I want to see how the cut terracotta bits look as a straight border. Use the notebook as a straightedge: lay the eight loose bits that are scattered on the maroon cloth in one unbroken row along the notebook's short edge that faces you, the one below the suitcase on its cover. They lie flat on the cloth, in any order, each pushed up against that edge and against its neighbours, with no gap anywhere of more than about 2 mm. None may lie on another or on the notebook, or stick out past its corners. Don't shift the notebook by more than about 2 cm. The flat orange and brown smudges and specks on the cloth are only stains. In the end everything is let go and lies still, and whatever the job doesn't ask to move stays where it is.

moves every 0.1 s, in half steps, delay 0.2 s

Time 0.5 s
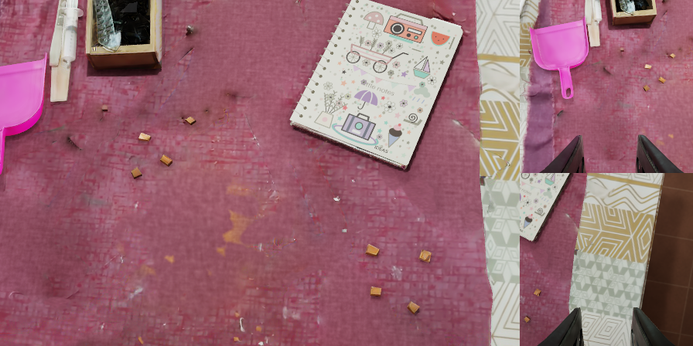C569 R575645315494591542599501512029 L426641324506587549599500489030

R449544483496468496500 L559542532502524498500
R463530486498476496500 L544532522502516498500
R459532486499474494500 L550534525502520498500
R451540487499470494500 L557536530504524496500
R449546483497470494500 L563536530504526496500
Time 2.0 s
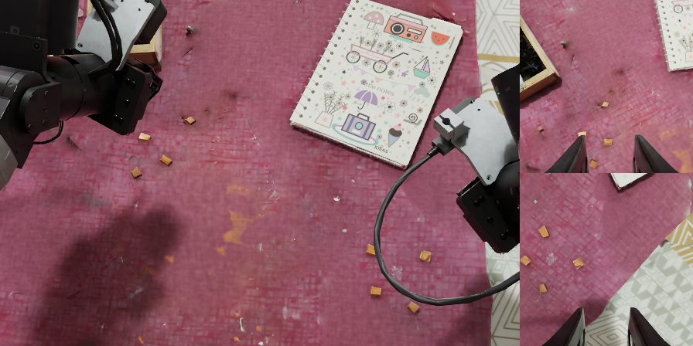C569 R543678306485597519574499567029 L463664345535579550583500444030

R453558483495468487500 L575522536509534495500
R455558484495468487500 L574512540513534493500
R456560482495468487500 L576506542513534491500
R454562481497468488500 L580504544515536489500
R458560482497468488500 L578506542513536489500
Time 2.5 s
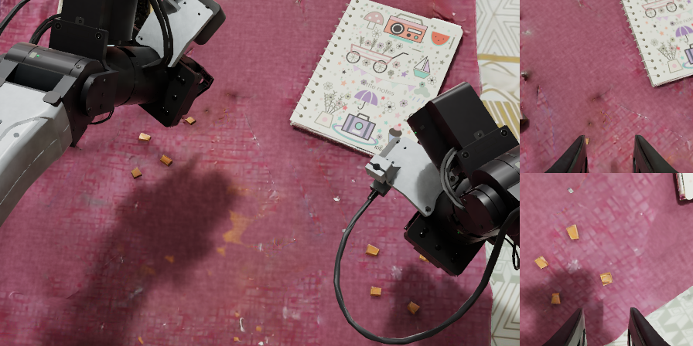C569 R532689303487598512559498581029 L476673351545577544571499430030

R460560482497468486500 L578512540511536491500
R457560484497466486500 L580512542513536491500
R457558484497468486500 L580508542513536489500
R476542500497480490500 L580510540513536489500
R490524519499492492500 L582512540513536489500
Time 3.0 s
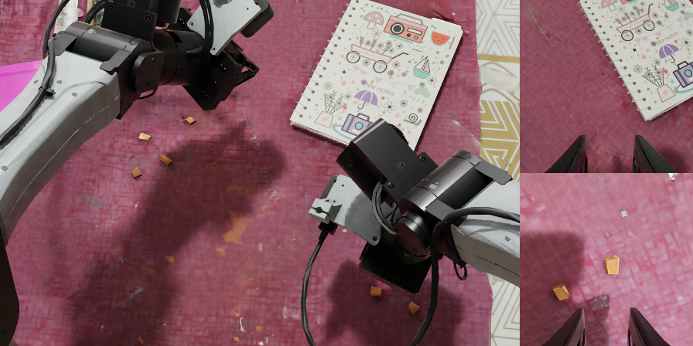C569 R523701299493600507541497591029 L489681358556575537557498418030

R495510532 L579510538513536489500
R493502529502498498500 L579514536509536489500
R498500524502498498500 L581518536509538489500
R502500518500500498500 L575516532507536489500
R500498516 L577520530507536489500
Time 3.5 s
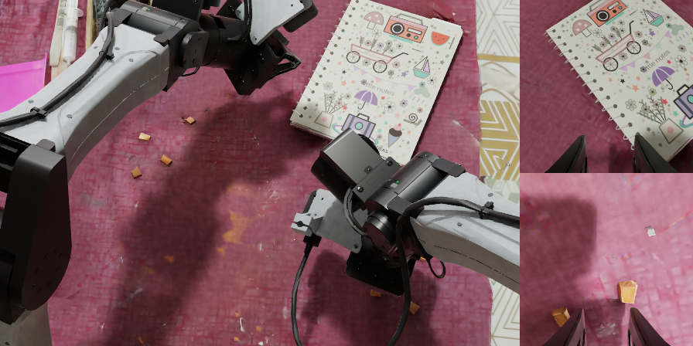C569 R522705300497600503538498592029 L503689365564571527541498409030

R498494518 L579520532507538487500
R496494516 L577516534509536487500
R496494516 L577518532508536485500
R498494516 L581520532508538485500
R499494514 L577516530510536485500
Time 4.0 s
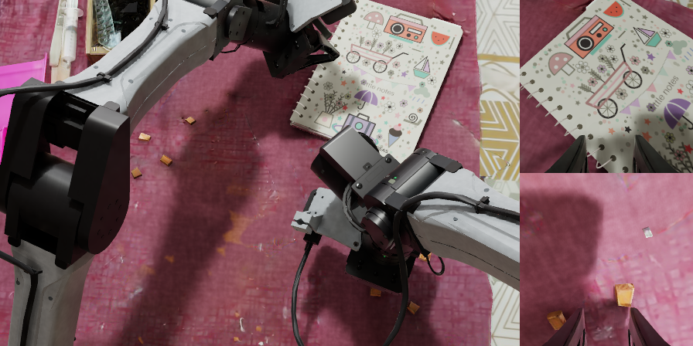C569 R523705301497600503538499592029 L516697372571569514523496403030

R499494514 L555532515509528487500
R499494514 L532538503507518489500
R499494514 L516530500507512493500
R499494514 L510530497505510492500
R497494514 L507538493501508494500
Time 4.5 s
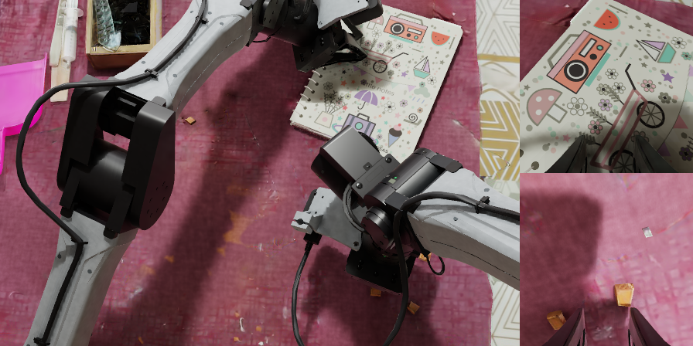C569 R523705301497600503538499592029 L523704375575566508513497401030

R499496508 L505542488498508498500
R500498504 L501542492496506498500
L496548496
L494552495496504500500
L492556495
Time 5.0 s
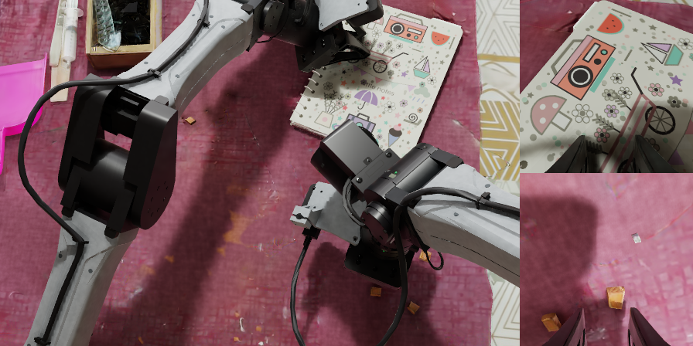C569 R522705302496600504538498592029 L524705376577563509511500401030

L490562495494502501500
L488566499494502503500
L484570498493500505500
L484568498493500505500
L484568498493498507500
